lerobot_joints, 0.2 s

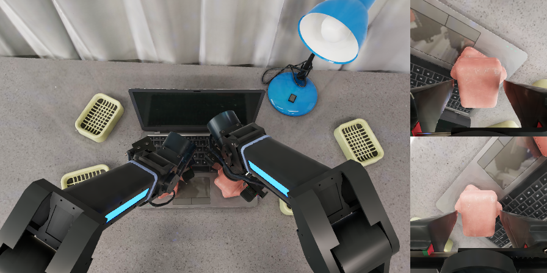R joints 26 127 75 -38 0 72, 339 -86 63, 0 0 -100, 73 69 0, 70. L joints -31 122 65 -25 -12 -59, 336 85 61, 20 11 -97, -48 88 -1, 70. Camera 152 -3 844, 36 -2 -93, -2 -100 2
{"right_j1.pos": 25.7, "right_j2.pos": 126.5, "right_j3.pos": 75.4, "right_j4.pos": -38.3, "right_j5.pos": -0.4, "right_j6.pos": 72.1, "right_grip.pos": 84, "left_j1.pos": -31.4, "left_j2.pos": 122.4, "left_j3.pos": 65.0, "left_j4.pos": -25.2, "left_j5.pos": -12.2, "left_j6.pos": -59.2, "left_grip.pos": 84}

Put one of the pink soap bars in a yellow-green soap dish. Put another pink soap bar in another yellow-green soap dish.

{"right_j1.pos": 25.7, "right_j2.pos": 126.5, "right_j3.pos": 75.4, "right_j4.pos": -38.3, "right_j5.pos": -0.4, "right_j6.pos": 72.1, "right_grip.pos": 78, "left_j1.pos": -31.4, "left_j2.pos": 122.5, "left_j3.pos": 65.0, "left_j4.pos": -25.2, "left_j5.pos": -12.4, "left_j6.pos": -59.1, "left_grip.pos": 79}
